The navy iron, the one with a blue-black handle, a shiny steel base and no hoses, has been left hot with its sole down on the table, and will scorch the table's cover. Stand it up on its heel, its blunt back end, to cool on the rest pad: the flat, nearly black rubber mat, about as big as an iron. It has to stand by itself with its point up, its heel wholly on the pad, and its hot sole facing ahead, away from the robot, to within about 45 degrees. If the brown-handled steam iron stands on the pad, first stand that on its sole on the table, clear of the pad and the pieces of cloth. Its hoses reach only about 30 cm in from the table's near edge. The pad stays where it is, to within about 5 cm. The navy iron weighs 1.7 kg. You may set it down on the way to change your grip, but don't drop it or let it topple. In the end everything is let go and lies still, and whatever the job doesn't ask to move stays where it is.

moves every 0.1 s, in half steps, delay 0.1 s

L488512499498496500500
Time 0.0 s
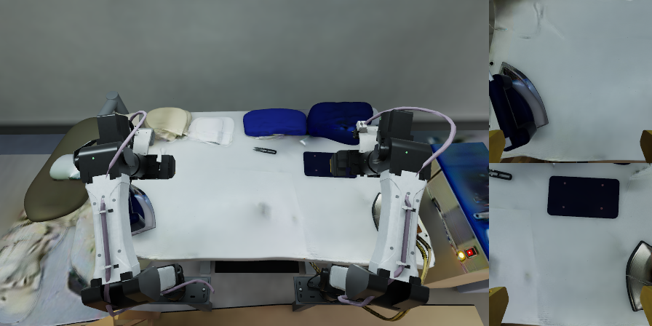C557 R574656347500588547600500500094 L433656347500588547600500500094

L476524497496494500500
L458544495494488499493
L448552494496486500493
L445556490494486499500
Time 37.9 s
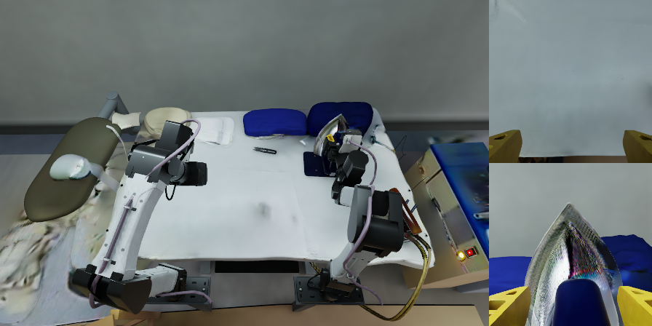C557 R582689397507510599600503493063 L456666346500592540600500500070

R496480445496500500505
R496434423
R496396427508498497500
R494386441508498497500
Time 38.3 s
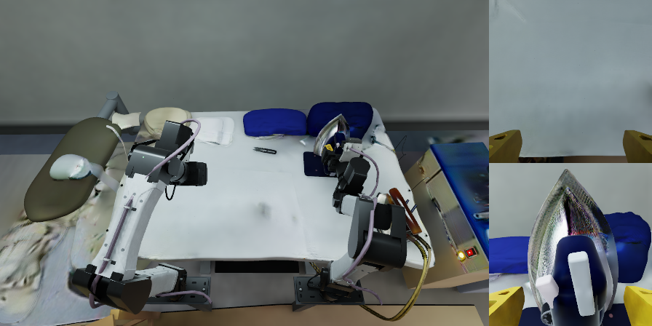C557 R582689388507518598600505492070 L456666346500592540600500500070

R494408467508498497500
R495420487508498497500
R500444500506498497500
R502450504508498497500
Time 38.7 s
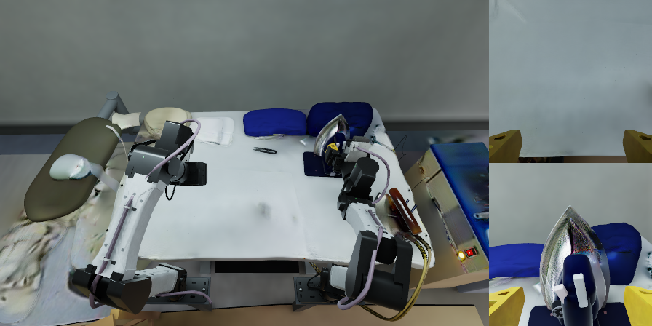C557 R581679382507518598600505492070 L456666346500592540600500500070

R502454504511498495500
R500460502511498495500
R500460502508498497500
R502460502508500497500
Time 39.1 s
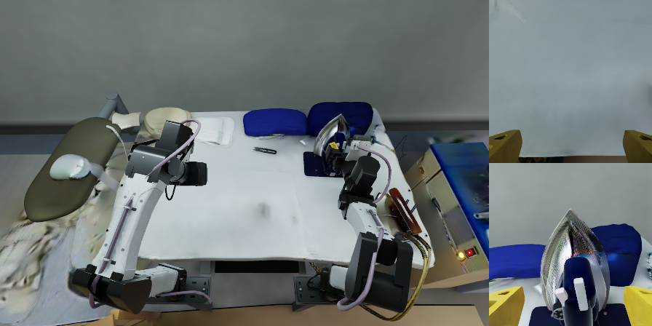C557 R581678382506518598600505493070 L456666346500592540600500500070

R502464504508500497500
R500478502506500497500
R500494500
hold
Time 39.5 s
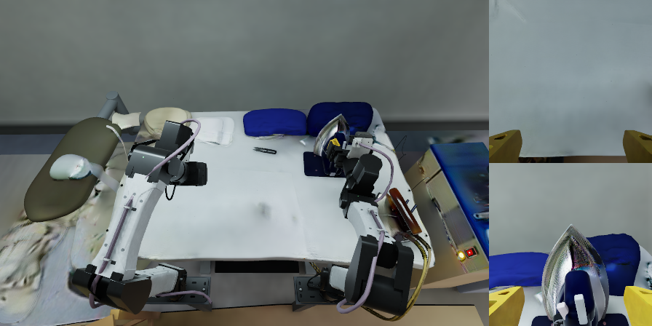C557 R581674382506514599600505493070 L456666346500592540600500500070

hold
hold
hold
hold
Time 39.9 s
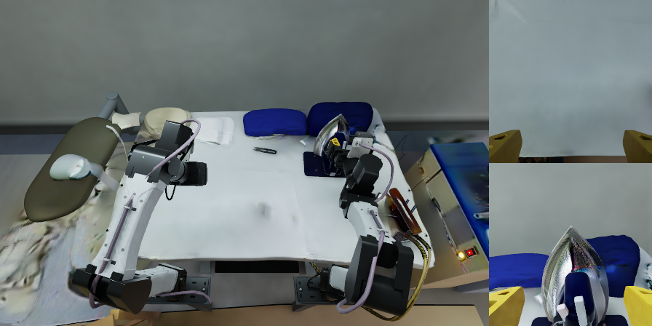C557 R581673382506514599600504493070 L456666346500592540600500500070

hold
hold
hold
hold
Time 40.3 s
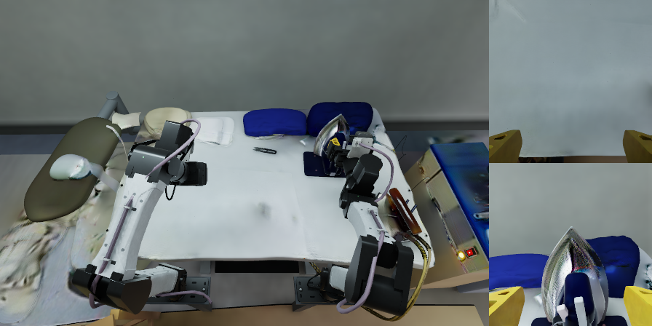C557 R581673382506513599600504493070 L456666346500592540600500500070

hold
hold
hold
hold
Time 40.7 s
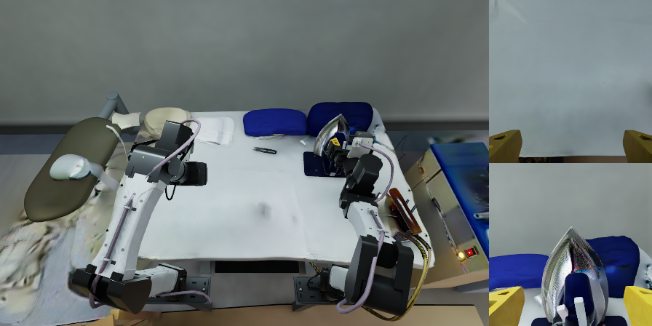C557 R581673382506513599600504493070 L456666346500592540600500500070

hold
hold
hold
hold
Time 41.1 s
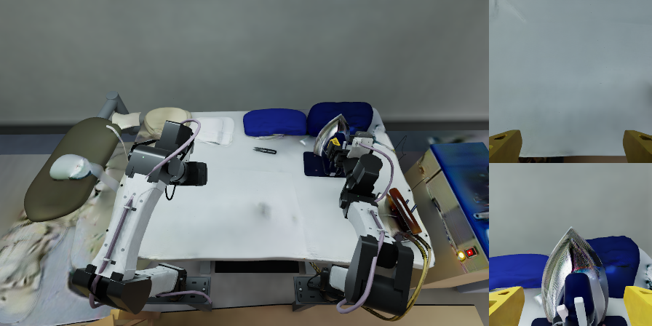C557 R581673382506513599600504493070 L456666346500592540600500500070

done
